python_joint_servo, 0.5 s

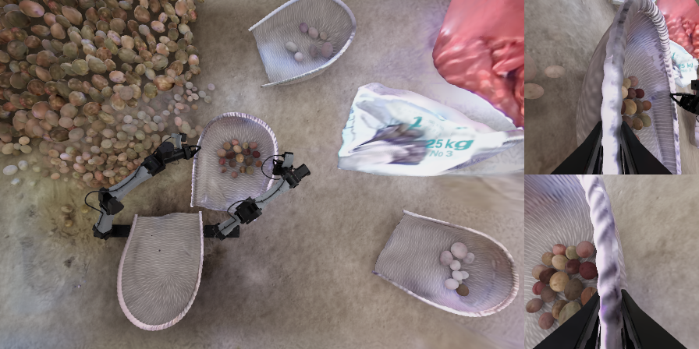R joints -53 133 115 -65 -50 -41, 386 -613 120, 66 39 -64, 4 -87 -49, 20. L joints -45 140 124 -15 13 -47, 450 -195 165, 42 -75 -51, -30 -65 70, 19. Camera 161 -542 1433, 12 0 -99, 0 -100 0
right.servo_j([-0.932, 2.316, 2.005, -1.137, -0.874, -0.716])
right.gripper.move(0.020)
left.servo_j([-0.786, 2.439, 2.157, -0.270, 0.231, -0.815])
left.gripper.move(0.019)

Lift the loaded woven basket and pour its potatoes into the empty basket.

right.servo_j([-0.937, 2.270, 2.088, -1.186, -0.940, -0.689])
right.gripper.move(0.000)
left.servo_j([-0.783, 2.417, 2.244, -0.297, 0.235, -0.793])
left.gripper.move(0.000)
